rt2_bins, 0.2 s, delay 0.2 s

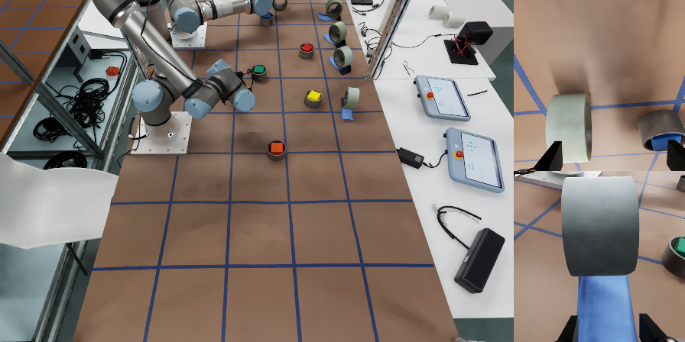R 323 -228 110, -20 77 -61, 94 32 10, 54. L 654 602 118, -62 3 -78, -8 -100 2, 88. Camera 430 -1154 989, -1 50 -86, 100 0 -1

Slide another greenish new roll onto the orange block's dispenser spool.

0 128 128 128 128 128 128 216 128 128 128 128 128 127 0
